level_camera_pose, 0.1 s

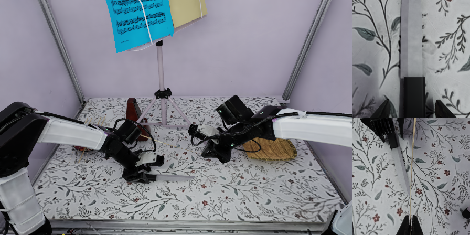R 89 523 424, -57 80 17, 29 0 96, 1. L -121 644 425, 49 87 -1, -4 1 -100, 51. Camera 663, -1 65 76, 100 2 0
R522631356443580517529500596001 L470661356549587499496501400051

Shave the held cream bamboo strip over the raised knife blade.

R522631356443580517529500596000 L470661355550587498495500400052
